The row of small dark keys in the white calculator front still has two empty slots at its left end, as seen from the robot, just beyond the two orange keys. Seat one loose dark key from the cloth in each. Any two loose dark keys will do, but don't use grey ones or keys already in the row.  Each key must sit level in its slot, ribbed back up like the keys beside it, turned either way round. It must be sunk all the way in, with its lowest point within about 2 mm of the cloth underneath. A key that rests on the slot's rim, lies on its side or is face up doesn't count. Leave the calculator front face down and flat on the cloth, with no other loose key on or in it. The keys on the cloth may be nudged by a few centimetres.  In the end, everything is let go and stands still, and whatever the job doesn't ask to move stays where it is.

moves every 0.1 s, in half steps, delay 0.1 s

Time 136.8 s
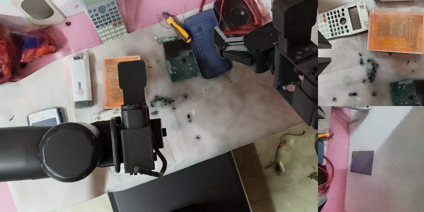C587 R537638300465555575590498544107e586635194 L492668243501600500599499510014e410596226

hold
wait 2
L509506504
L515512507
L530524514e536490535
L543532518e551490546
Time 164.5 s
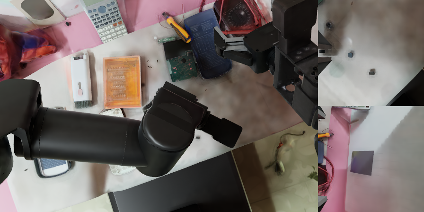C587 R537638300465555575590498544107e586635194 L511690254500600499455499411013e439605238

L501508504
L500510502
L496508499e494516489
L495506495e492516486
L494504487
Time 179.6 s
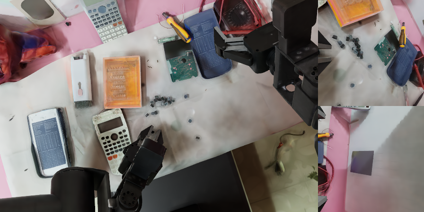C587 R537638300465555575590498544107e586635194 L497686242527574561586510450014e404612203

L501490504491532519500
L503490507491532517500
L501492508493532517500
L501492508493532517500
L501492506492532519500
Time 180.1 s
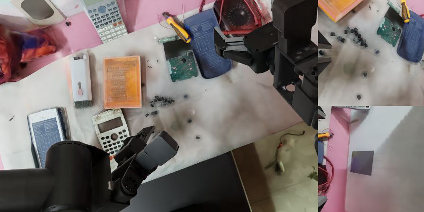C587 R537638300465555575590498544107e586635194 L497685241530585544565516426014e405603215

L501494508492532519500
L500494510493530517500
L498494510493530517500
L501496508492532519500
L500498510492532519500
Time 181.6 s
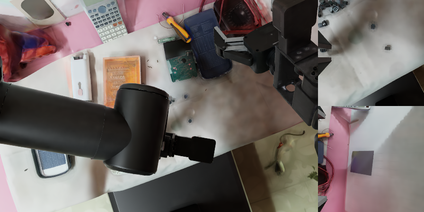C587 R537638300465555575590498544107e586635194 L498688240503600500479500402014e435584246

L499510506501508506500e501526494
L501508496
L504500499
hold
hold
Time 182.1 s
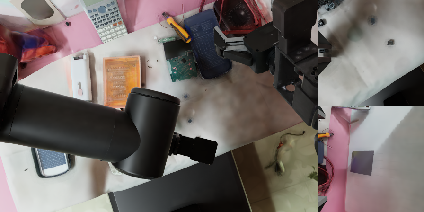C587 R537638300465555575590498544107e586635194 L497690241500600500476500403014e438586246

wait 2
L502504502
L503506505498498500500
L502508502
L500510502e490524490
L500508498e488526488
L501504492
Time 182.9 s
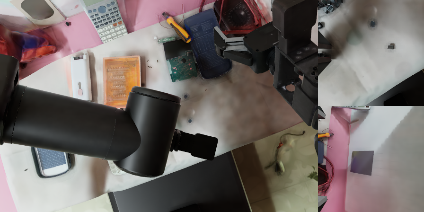C587 R537638300465555575590498544107e586635194 L498692242500600500477499403014e437588245

L501502496
hold
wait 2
L500500500500500498495
L500500500500500498495
L498500500500500500493
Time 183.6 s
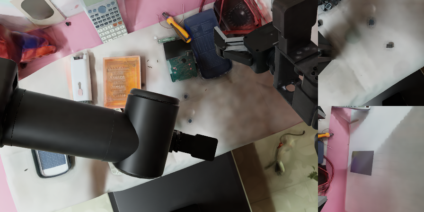C587 R537638300465555575590498544107e586635194 L498692241501600499477500403009e436590244

L500500500502500500494
L500500500502500500495
hold
hold
L500500498500500500504
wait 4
L500498500
L500496500
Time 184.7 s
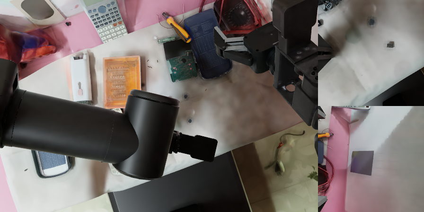C587 R537638300465555575590498544107e586635194 L498692241500600500477500403005e436590244

L502492502
L499490504
L499492506
L499496506
L499498504
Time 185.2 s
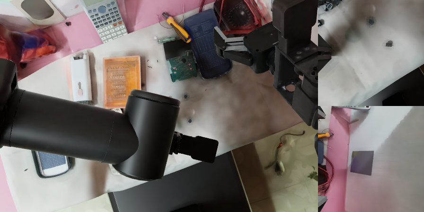C587 R537638300465555575590498544107e586635194 L498690241500600500477500403005e436589244

L499498504
L499498504
L499498504
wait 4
L496492499500496500500
L494482497500492500500
L480474488498482500500
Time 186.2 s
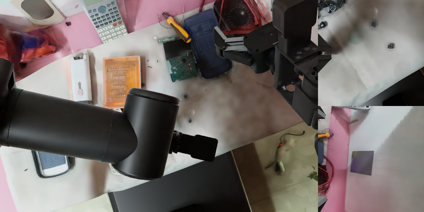C587 R537638300465555575590498544107e586635194 L497688241500600501479500402006e433590243

L465470479498472498500
L452478475498470498500
L445488468498472498500e437508464
L456496474498480498500e455488480
L451502481500482500500
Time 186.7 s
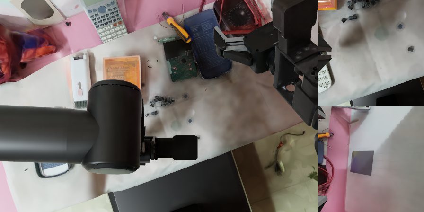C587 R537638300465555575590498544107e586635194 L485684235501600500503500400006e421593236

L447508476500480502500
L452510473498480500500e458484476
L473506483500488500500e476472496
L471508493502490502500
L477512490500486500500
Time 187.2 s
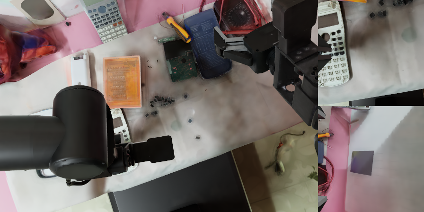C587 R537638300465555575590498544107e586635194 L475685232501600501517500401006e412590231

L478514488498486500500
L482514487498490500500e489492494
L486510489500492500500e492488499
L485506493500494502500
L491510494498492502500
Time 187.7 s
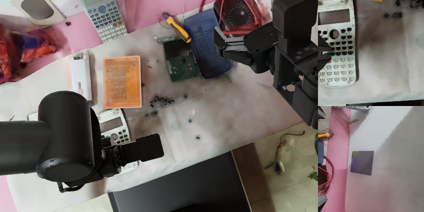C587 R537638300465555575590498544107e586635194 L471687229501600500526500403006e408590228

L492514497500492500500
L493516495500492500500
L495512495500494500500
L499506496
L498504498
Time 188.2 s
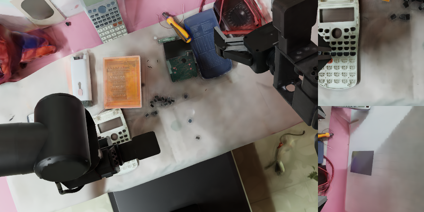C587 R537638300465555575590498544107e586635194 L470689229501600501531500405006e407591226

L498504498
L498504498
L498502498
hold
hold
L500502498
L501504496
L500504498
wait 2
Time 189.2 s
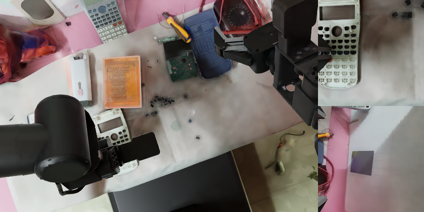C587 R537638300465555575590498544107e586635194 L470690229501600500531500405006e407591226

hold
hold
hold
hold
L500502500
hold
L500502498
hold
L500504498
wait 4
L500502500498500500514
L500502500498500500508
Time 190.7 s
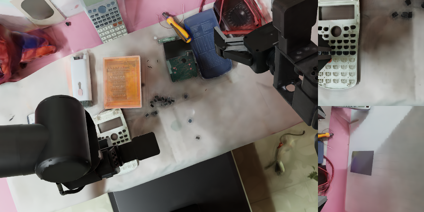C587 R537638300465555575590498544107e586635194 L470691229501600500531500405008e407591226

L500502500500500502505
L501500494
L501500494
L501500496
hold
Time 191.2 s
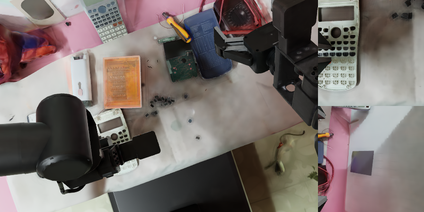C587 R537638300465555575590498544107e586635194 L470691229500600500531500405013e407591227

L500496498
L500486498
L500478500
L499458506502500498530
L499440506502500498530
L500438510504500501520
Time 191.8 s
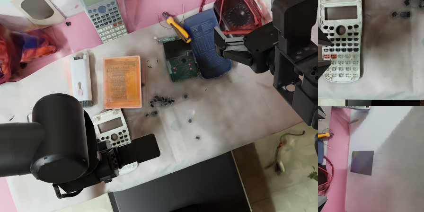C587 R537638300465555575590498544107e586635194 L470683227501600498531498405038e406588227

L500442512504500501505
L498466510
L498488510e499482506
L499496506e501488504
L499498504
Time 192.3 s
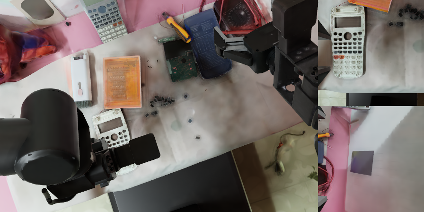C587 R537638300465555575590498544107e586635194 L470676228500600500532499405042e405583228

L499498504
hold
hold
hold
hold
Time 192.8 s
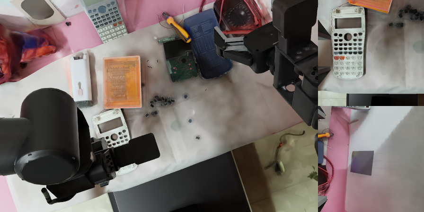C587 R537638300465555575590498544107e586635194 L470676228500600500532500405042e405582228

hold
hold
hold
hold
hold
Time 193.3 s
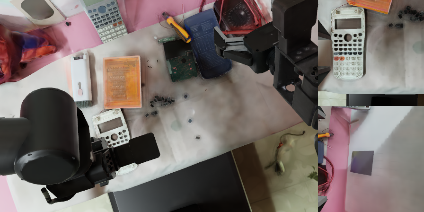C587 R537638300465555575590498544107e586635194 L470676229500600500532500405042e405582228

hold
hold
hold
hold
hold
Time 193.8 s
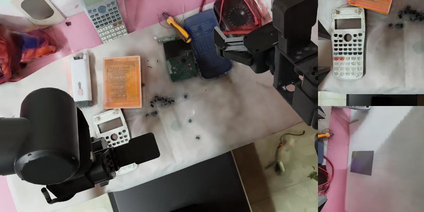C587 R537638300465555575590498544107e586635194 L470676229500600500532500405042e405582228

done
